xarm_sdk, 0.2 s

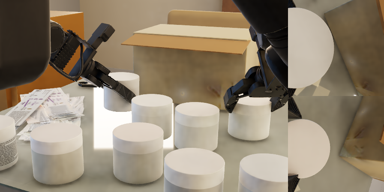R 611 -203 66, 58 36 -73, 53 -85 0, 96. L 616 154 47, 67 -36 -65, -48 -88 0, 99. Camera -359 -398 397, 85 43 -30, 45 -89 0
right.set_servo_cartesian([611.0, -202.9, 66.2, -179.7, -43.3, 31.5])
right.set_gripper_position(753)
left.set_servo_cartesian([616.5, 153.6, 47.0, -179.8, -49.7, -28.6])
left.set_gripper_position(777)

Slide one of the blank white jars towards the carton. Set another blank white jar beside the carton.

right.set_servo_cartesian([611.5, -201.8, 67.2, -179.7, -43.4, 31.5])
right.set_gripper_position(435)
left.set_servo_cartesian([617.6, 153.7, 49.2, -179.9, -50.0, -28.5])
left.set_gripper_position(460)
